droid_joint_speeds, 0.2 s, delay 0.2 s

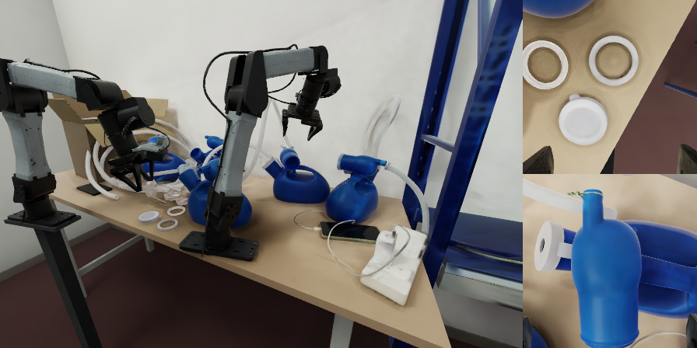R joints -37 106 117 -92 -26 -47, 329 -470 254, 38 27 -89, 24 -95 -18, 86. L joints -86 102 90 -65 -6 -9, 45 -69 149, 12 -22 -97, -97 -25 -6, 67. Camera -431 -527 369, 92 22 -33, 23 -97 0

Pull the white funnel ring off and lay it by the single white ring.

[0.00, 0.01, -0.01, 0.02, 0.01, 0.03, 0.12, 0.00, -0.03, -0.03, 0.00, -0.01, 0.00, 0.32]
